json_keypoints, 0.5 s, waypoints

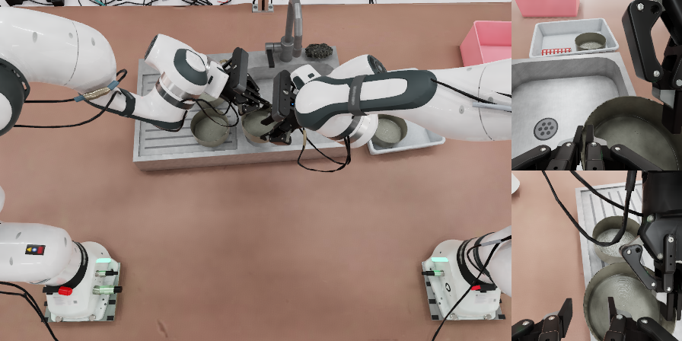R 344 12 204, 5 62 -78, 100 -6 1, 43. L 445 12 169, -4 -77 -64, -100 5 0, 8. Camera -99 33 1037, 36 1 -93, 0 -100 -1
{"right": {"points": [338.2, -62.9, 297.4, 312.3, 13.8, 203.4, 375.3, 9.8, 203.9]}, "left": {"points": [450.2, 104.2, 246.2, 431.2, 13.2, 169.1, 459.2, 11.7, 169.0]}}

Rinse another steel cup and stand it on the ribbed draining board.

{"right": {"points": [347.7, -126.8, 334.5, 314.6, -54.2, 239.5, 377.6, -52.4, 239.9]}, "left": {"points": [450.1, 122.4, 248.1, 435.1, 31.2, 170.9, 455.2, 30.1, 170.9]}}
